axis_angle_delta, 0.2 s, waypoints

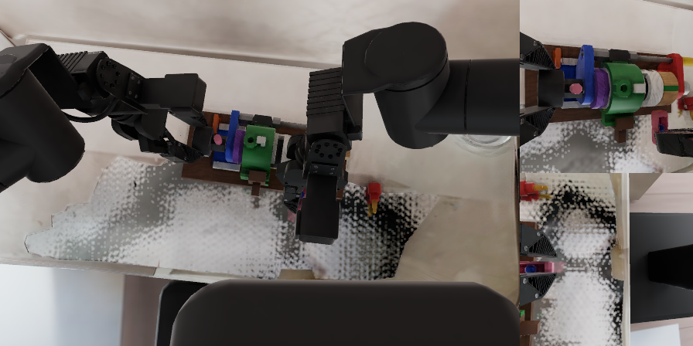R 258 -14 72, -27 1 -96, 3 100 0, 19. L 346 155 67, -2 -47 -88, -100 4 0, 44. Camera 135 36 855, 21 2 -98, 9 -100 0

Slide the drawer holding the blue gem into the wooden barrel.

right position: 0.2 0.3 0.0; rotation: 0.08 -0.10 -0.99 0.7; gripper: 0.0
left position: 0.0 0.0 0.0; gripper: 0.0
